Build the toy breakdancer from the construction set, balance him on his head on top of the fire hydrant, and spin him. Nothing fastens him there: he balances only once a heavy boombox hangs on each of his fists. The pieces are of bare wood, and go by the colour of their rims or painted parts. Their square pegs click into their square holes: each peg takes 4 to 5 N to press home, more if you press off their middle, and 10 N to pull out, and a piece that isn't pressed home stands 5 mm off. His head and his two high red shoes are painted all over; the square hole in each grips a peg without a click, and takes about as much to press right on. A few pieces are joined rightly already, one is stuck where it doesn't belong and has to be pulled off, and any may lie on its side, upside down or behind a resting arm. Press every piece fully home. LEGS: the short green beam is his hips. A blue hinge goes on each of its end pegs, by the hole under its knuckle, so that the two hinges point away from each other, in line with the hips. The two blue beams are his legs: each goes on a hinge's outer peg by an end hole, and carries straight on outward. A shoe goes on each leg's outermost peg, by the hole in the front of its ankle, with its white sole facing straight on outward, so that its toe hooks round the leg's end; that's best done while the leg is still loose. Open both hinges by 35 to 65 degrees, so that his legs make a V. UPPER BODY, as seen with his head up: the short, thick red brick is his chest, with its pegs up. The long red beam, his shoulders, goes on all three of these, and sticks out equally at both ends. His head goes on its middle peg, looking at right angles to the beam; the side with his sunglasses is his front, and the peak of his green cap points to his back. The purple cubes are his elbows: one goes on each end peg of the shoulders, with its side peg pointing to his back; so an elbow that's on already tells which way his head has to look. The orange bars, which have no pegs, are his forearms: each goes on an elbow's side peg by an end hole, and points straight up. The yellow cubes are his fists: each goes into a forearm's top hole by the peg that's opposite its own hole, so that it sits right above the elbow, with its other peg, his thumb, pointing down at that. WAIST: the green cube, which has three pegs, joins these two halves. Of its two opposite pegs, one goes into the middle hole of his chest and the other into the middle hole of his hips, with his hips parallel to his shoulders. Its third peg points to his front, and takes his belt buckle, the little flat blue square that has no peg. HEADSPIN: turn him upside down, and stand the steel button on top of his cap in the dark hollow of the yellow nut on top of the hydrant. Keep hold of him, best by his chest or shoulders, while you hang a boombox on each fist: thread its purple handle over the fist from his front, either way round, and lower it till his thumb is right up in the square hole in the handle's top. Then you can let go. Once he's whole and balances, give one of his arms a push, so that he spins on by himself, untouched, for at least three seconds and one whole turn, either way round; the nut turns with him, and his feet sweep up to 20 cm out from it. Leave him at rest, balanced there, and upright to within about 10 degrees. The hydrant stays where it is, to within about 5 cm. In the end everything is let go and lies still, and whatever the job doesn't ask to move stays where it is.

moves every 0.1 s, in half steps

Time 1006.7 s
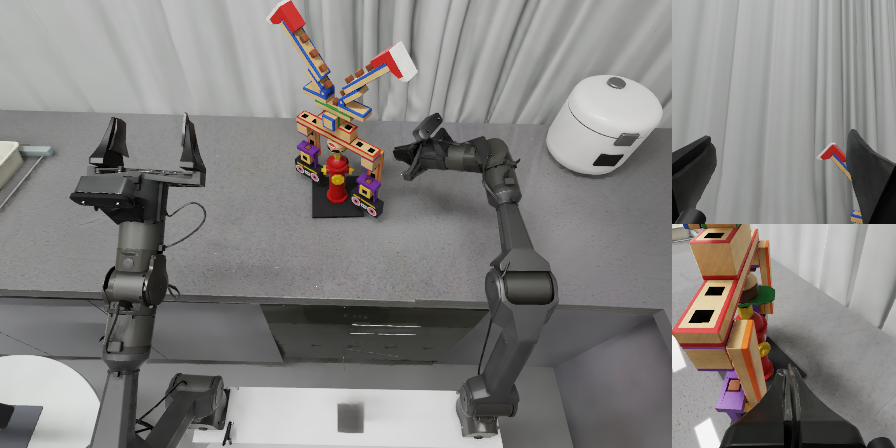C556 R536664410428546553560502580000 L439592351502456590600500497100

R513526510499502493500 L493630559433496503500
R510526510500502494500 L512668591425504503500
R507522513500502494500 L522692598421508501500
R500518514 L535708594422514503500
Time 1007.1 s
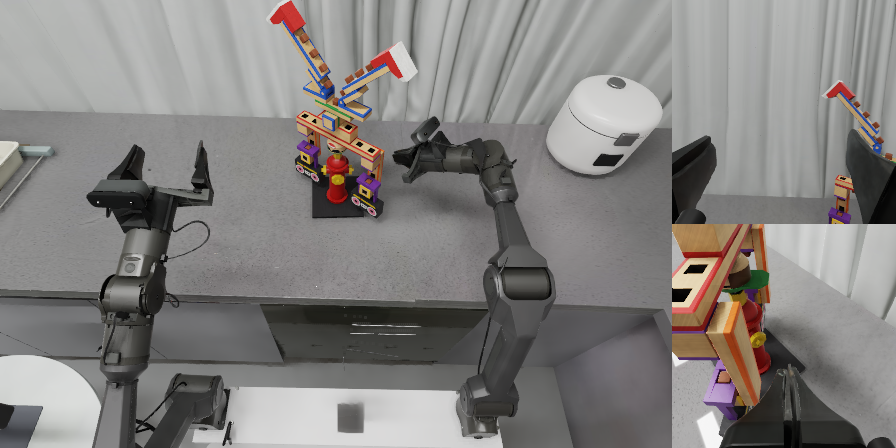C556 R536669411429549551560504580000 L439611356504486599600500496100

R494516517 L544720591422516503500
R486508517506504497500 L550728574422518506500
R481502518506502497500 L553728558424518504500
R481498515506502497500 L549706536432518504500
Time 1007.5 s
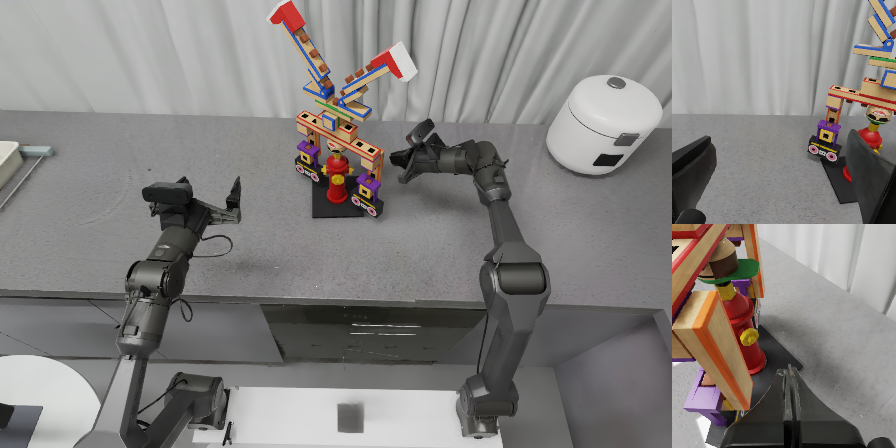C556 R534673414430550551561504579000 L446642366512526596599499488100

R483498511 L543680522441516505500
R489494508506502497500 L538642511452512505500
R491490508507502499500 L531620506460510505500
R494488506507502499500 L524598505467508504500
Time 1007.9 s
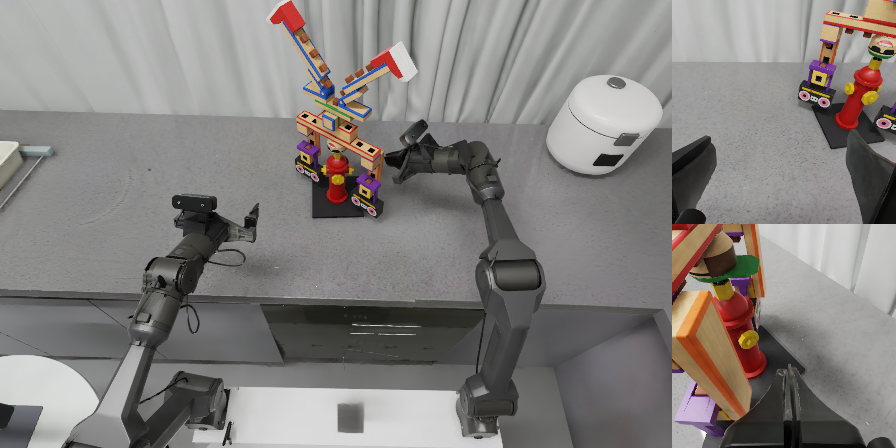C556 R532675415430550551560504580000 L451659366517545588598498482100

R496486504507502499500 L515584505473506504500
R496484501507502499500 L514568506477504502500
R496482501507502499500 L514558506480504502500
R497482500507502499500 L513550507483504500500
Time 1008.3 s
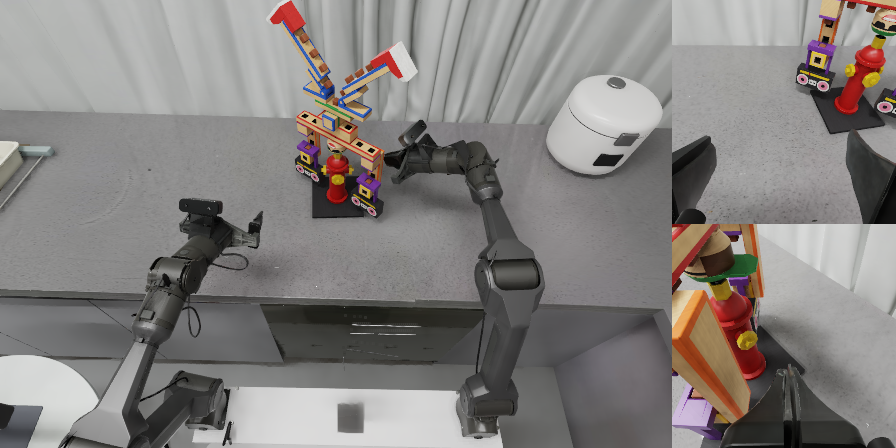C556 R532676416430550551561504580000 L452664366518550585598498480100

R497482500507502499500 L508546509484502501500
R497482500507502499500 L507544510486502500500
R499482499506502500500 L506542509487502501500
R499482499 L506542509487502501500
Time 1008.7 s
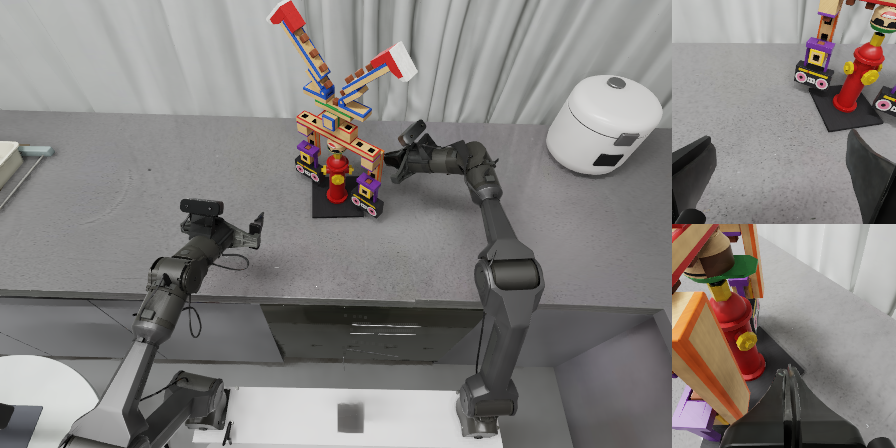C556 R532676416430550551561503579000 L452664365519551584598497480100

R499482499 L506542509487502501500
R499482499506500497500 L504540510487500501500
R499482499 L504538510487500501500
R499484499 L504538510487500501500
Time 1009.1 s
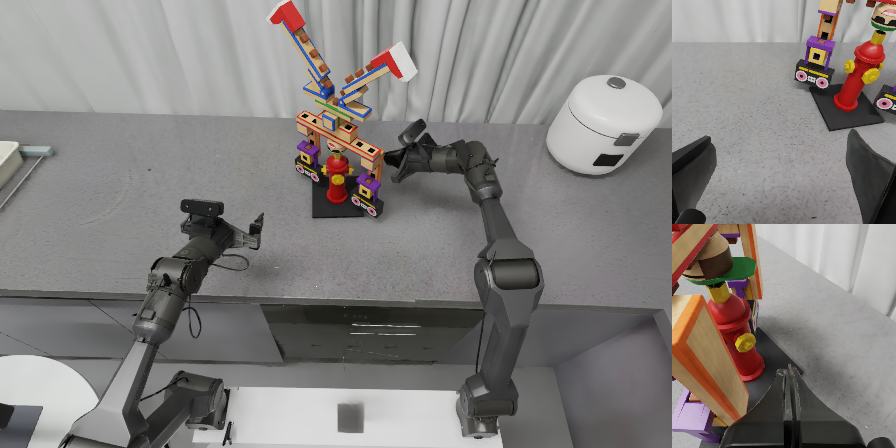C556 R532675416430550552561503579000 L452665365518551584598498480100

R499484496 L506538509487502501500
R499486496 L506538509487502501500
R499484496 L506538509487500501500
R499484496 L504538510487500501500
R499484496 L504538510487500501500
R500484494 L507538510487502501500
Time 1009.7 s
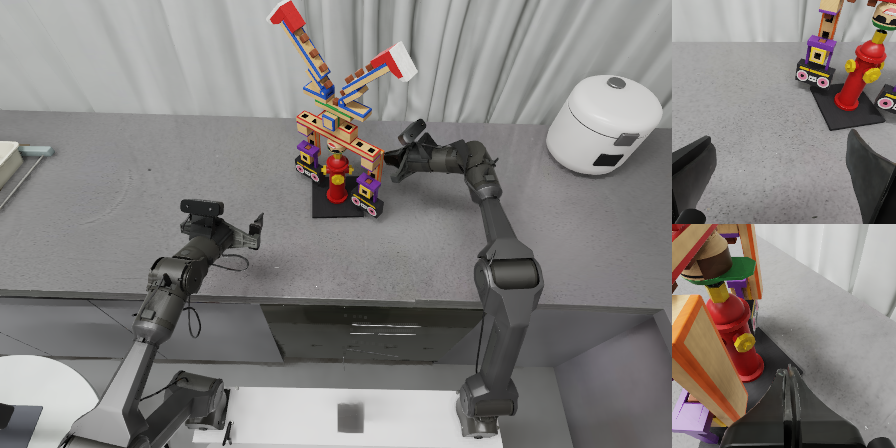C556 R532675417430550552561503579000 L452665365518551584598498480100

R500484494 L507538510489502500500
R499484496 L507538510489502500500
R497484494 L507538510489502500500
R497484494 L504536510487500501500
R497486494 L504536510487500501500
